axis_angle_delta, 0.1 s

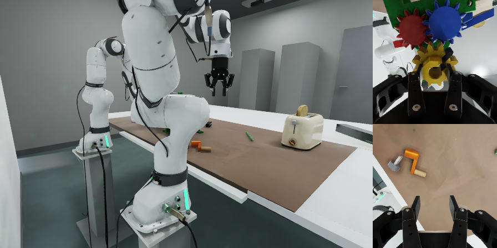R 343 -315 272, 0 -1 -100, 90 -43 0, 51. L 407 204 191, -3 -100 1, 98 -3 20, 43. Camera -346 -914 327, 62 75 -22, 77 -64 0

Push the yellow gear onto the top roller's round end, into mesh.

right position: 0.0 0.0 0.0; gripper: 5.1
left position: -0.2 -1.3 0.0; rotation: 0.95 -0.32 0.03 1.5; gripper: 0.3
